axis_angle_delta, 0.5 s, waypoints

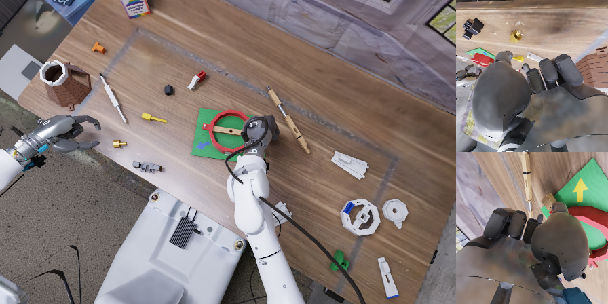R 595 -105 83, 27 -32 -91, -94 -31 -17, 34, tips -38 -145 237, -36 -187 239, -13 -152 139, 9 -147 136, 26 -157 126. L 345 350 84, 32 -57 -76, 88 48 1, 36, tips -37 137 239, -36 180 238, -12 143 142, 9 141 144, 23 151 131. Camera 318 -134 956, 20 11 -97, 48 -88 0

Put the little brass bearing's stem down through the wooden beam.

right position: 0.0 0.0 0.0; rotation: 0.09 0.25 0.96 0.5; gripper: 3.6; thumb: 0.0 0.0 0.0; index: 0.0 0.0 0.0
left position: -0.7 0.5 -0.6; rotation: -0.99 0.04 0.12 0.6; gripper: 3.8; thumb: 0.0 0.1 0.0; index: 0.0 0.0 0.0
